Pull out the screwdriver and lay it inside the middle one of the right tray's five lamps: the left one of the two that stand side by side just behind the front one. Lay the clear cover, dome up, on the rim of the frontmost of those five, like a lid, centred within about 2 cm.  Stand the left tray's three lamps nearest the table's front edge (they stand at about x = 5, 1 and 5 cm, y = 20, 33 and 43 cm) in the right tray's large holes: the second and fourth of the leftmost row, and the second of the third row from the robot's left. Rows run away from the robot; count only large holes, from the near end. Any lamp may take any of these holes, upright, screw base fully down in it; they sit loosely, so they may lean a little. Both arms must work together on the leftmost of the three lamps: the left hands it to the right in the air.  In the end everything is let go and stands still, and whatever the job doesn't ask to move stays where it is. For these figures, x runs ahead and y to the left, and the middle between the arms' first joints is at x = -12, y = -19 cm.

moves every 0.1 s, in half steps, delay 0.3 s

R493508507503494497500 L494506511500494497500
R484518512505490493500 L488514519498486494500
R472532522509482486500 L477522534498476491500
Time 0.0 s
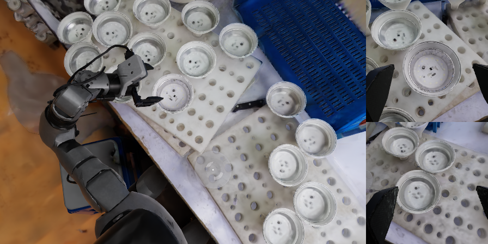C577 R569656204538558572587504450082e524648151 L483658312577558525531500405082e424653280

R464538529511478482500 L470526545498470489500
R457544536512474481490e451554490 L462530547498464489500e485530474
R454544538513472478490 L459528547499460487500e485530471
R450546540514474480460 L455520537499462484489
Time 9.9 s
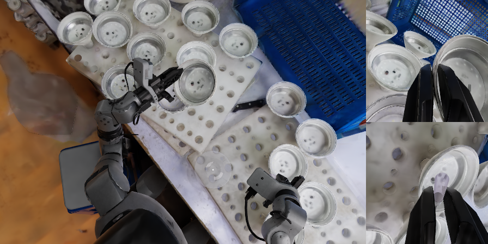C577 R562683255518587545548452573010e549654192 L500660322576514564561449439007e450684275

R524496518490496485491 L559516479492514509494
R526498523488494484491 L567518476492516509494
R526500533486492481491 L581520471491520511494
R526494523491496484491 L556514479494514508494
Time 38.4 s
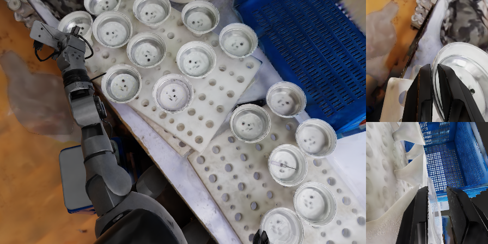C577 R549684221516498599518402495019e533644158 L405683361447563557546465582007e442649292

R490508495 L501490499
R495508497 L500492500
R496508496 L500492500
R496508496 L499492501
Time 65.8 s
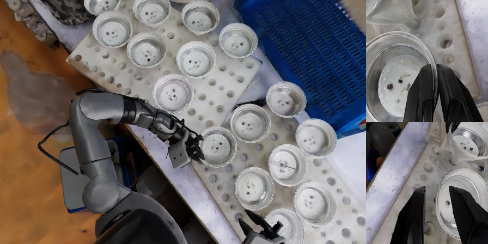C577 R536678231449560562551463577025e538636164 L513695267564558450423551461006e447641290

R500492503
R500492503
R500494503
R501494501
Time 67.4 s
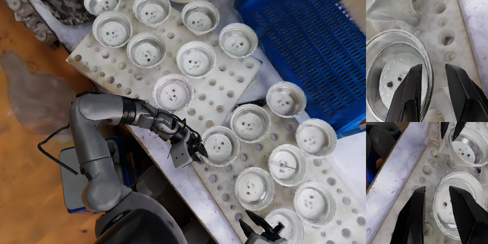C577 R536676231449558563551462577025e537636164 L514696268563560451423551463024e446643290

L493474493
L486454494
L482440495
L475436499
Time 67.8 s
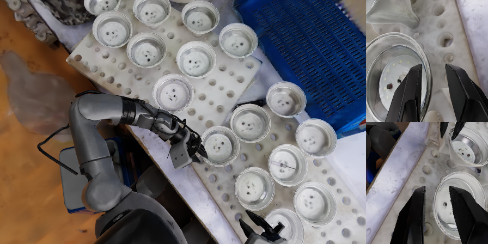C577 R536676231449558563551462577025e537636164 L513694267563560450422551464024e445641290

L470438503
L474450504
L481460503
L489478499
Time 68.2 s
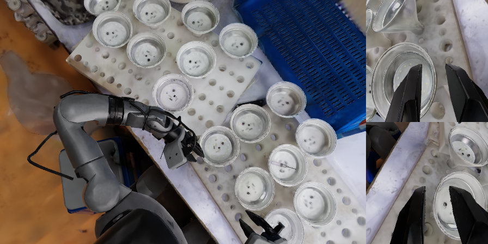C577 R536676231449558563551462577025e537636164 L509683268563561452422551463024e439637287

L496488501
L500496500
hold
hold
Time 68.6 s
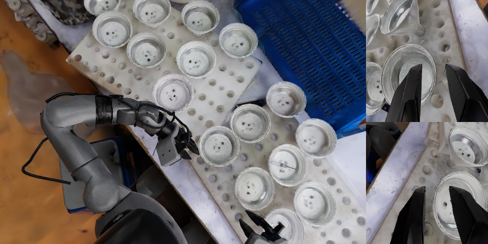C577 R536676231449558563551462577025e537636164 L506679268563560451422551463024e435635285

hold
hold
hold
hold
hold
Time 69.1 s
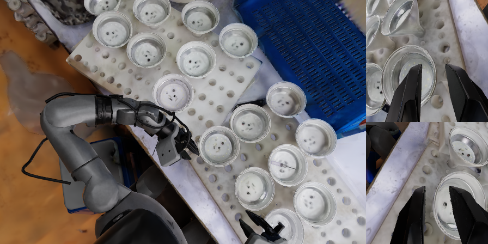C577 R536676231449558563551462577025e537636164 L506678268563560451422551463024e435635285

hold
hold
hold
hold
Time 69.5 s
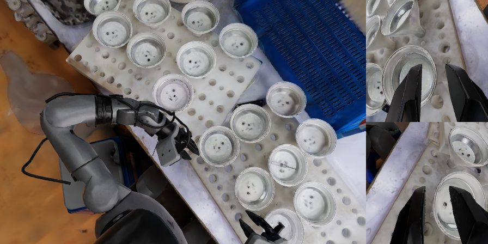C577 R536676231449558563551462577025e537636164 L506678268563560451422551463024e435635285

hold
hold
hold
hold
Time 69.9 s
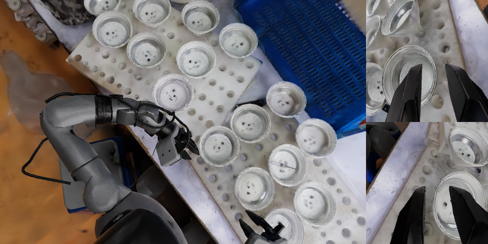C577 R536676231449558563551462577025e537636164 L506678268563560451422551463024e435635285

done
